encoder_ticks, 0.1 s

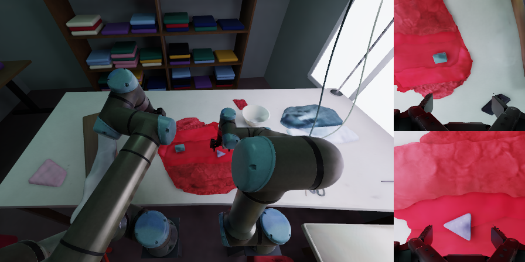R joints 90 -83 125 -132 -91 -1, 443 -98 66, 0 0 -100, -3 100 0, 87. L joints 71 -119 114 -108 -83 -18, 409 266 375, 40 -1 -92, -1 100 -1, 88. Camera -123 65 909, 65 -1 -76, -2 -100 0
3076,1104,3465,544,1016,2040,87,2859,690,3343,825,1099,1849,88

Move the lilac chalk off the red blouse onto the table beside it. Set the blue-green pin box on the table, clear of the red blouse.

3076,1104,3466,544,1016,2040,87,2846,845,3365,733,1070,1774,88
